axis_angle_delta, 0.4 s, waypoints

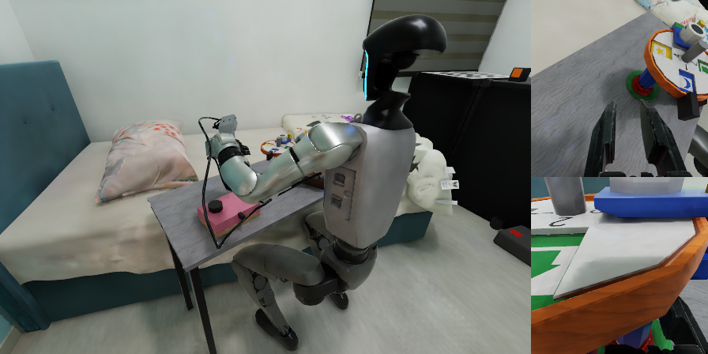R 358 -28 183, 89 45 -5, 45 -89 0, 40. L 350 136 255, 47 -76 -44, -74 -62 26, 23. Camera -272 501 563, 70 -51 -49, -59 -81 0

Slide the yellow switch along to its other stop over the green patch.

right position: 0.0 0.0 0.0; rotation: -0.10 0.08 0.99 0.1; gripper: 0.0
left position: 2.0 -15.1 6.6; rotation: 0.79 0.07 -0.61 27.0; gripper: 2.2
